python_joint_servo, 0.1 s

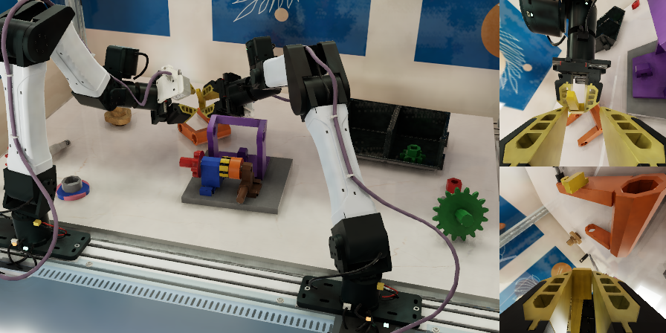R joints 31 141 113 -11 -44 97, 461 123 97, 10 88 -46, -63 -30 -72, 23. L joints -9 99 41 36 38 57, 408 134 128, 62 -72 -31, -70 -33 -64, 41. Camera -816 -344 756, 82 23 -52, 27 -96 0
right.servo_j([0.546, 2.464, 1.967, -0.187, -0.772, 1.687])
right.gripper.move(0.023)
left.servo_j([-0.163, 1.730, 0.716, 0.622, 0.668, 0.989])
left.gripper.move(0.041)

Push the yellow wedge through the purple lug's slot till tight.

right.servo_j([0.552, 2.466, 1.974, -0.195, -0.785, 1.681])
right.gripper.move(0.000)
left.servo_j([-0.181, 1.753, 0.766, 0.655, 0.660, 0.982])
left.gripper.move(0.040)
